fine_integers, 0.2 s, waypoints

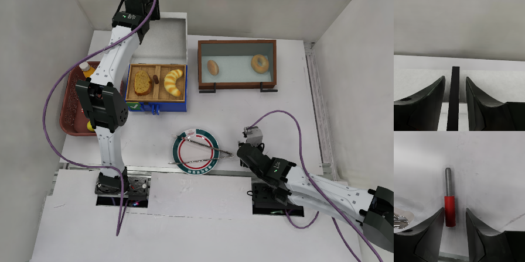R 155 -183 22, 63 13 -76, 22 -98 2, 30. L 637 218 285, 94 4 -34, 4 -100 0, 26. Camera -26 25 839, 31 0 -95, 5 -100 2
15454,-18300,2247,-28808,-3348,-10581,2964,63697,21792,28450,-25558,-496,-17872,2646

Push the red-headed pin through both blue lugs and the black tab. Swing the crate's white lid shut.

15427,-17701,2247,-28495,-3386,-10507,2968,63693,21561,28713,-25537,-444,-17935,2696
